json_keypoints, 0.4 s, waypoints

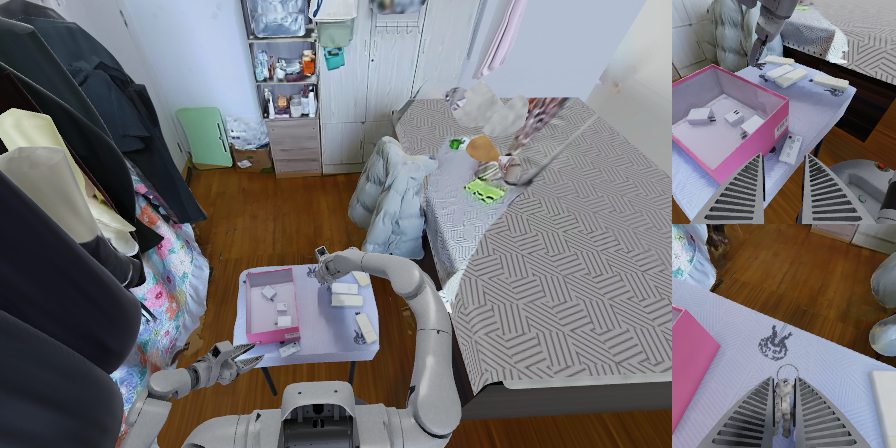R 678 -2 85, 46 16 -87, 44 -90 6, 22. L 315 229 162, 52 -56 -64, -73 -68 0, 45. Camera -120 -16 1281, 68 -4 -73, -4 -100 1
{"right": {"points": [622.7, -21.4, 189.5, 668.8, 17.0, 83.6, 687.2, -20.5, 86.2]}, "left": {"points": [252.4, 296.2, 239.4, 291.3, 206.9, 162.1, 338.9, 251.5, 162.1]}}

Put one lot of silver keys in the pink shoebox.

{"right": {"points": [578.0, 60.1, 287.2, 627.0, 105.4, 186.2, 643.6, 78.8, 187.2]}, "left": {"points": [252.6, 296.1, 239.6, 291.2, 206.5, 162.3, 339.5, 251.7, 162.4]}}
